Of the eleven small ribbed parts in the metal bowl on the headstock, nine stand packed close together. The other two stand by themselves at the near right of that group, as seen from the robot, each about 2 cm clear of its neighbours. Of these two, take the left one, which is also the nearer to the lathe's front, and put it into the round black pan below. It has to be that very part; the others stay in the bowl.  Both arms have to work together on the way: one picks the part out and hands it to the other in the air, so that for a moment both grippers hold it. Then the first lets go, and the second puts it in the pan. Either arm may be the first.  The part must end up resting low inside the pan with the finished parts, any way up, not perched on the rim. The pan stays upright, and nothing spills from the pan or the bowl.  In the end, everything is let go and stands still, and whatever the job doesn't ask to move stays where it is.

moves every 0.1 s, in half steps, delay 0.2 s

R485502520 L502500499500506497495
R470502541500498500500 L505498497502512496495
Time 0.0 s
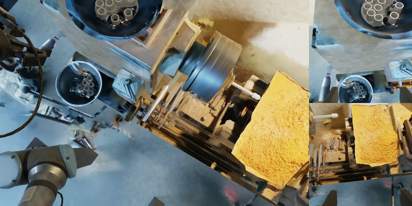C580 R570653206526589537580501440088 L425648316530586541580501440087

R446504576500496500492 L507496493504520492491
R434504594498494501492 L509496491504524492495
R418500615498494501488 L510494490505530489490
R414498623497494500495 L512494489505534487495
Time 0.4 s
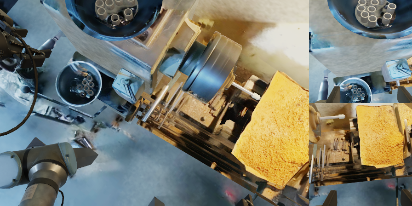C580 R563653215526589537581501442084 L426648315536585540575499434080

R409496627499494498491 L512490489507536485490
R410494628500492500495 L512490489507538485500
R410492628500492500491 L512490489506536488490
R410490628500492500495 L510492490505536487495
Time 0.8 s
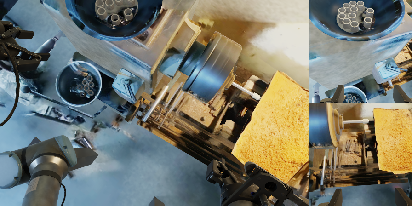C580 R548653237524590537584500445073 L428647313550580533559496419070

R409488627500494500492 L510492490505536487491
R409486627500494500495 L510492490507538485495
R410486628498494501492 L511492487507538485491
R410486628498492501495 L511492487507536485494
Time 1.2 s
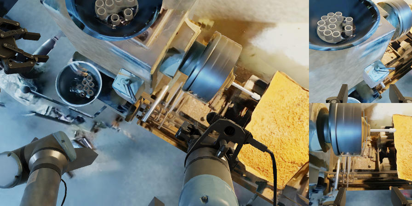C580 R531652260522590538586500449065 L430646311563574522538495408060

R411484627498494501492 L509492489505536487490
R409484627500494500495 L510492490506536488495
R409484627500494500492 L510492490506534488491
R409486627500492500495 L510492490506534488495
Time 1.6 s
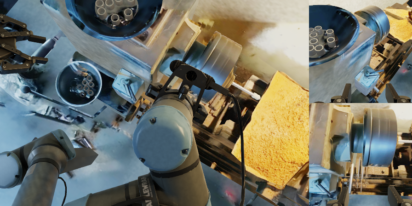C580 R515649283520590538588501453056 L432644308573568509515496401050

R410486626497492500492 L509494491505528489495
R409488627497492500495 L507496493503524490500
R410494628498494501491 L505498494503516493500
R409500627500494500495 L502496496502510496500
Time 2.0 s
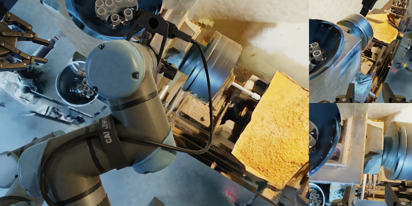C580 R498646307518590539590500457048 L433643307578562496495499400043

R412516624500494500491
R412524622499492498500
R432544598498494501500
R445552574498494501500
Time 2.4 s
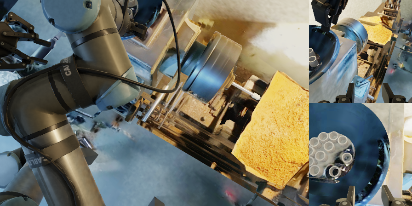C580 R482647329517590539592500460039 L434643306579560492490500401043

R469552542
R480538527
R493520510
R496510505
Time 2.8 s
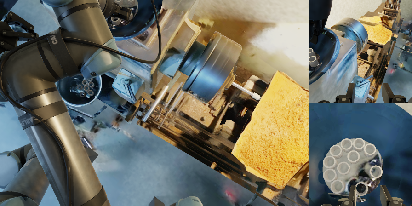C580 R473655342515591539593500463037 L434643306579560492490500401043

hold
hold
hold
hold
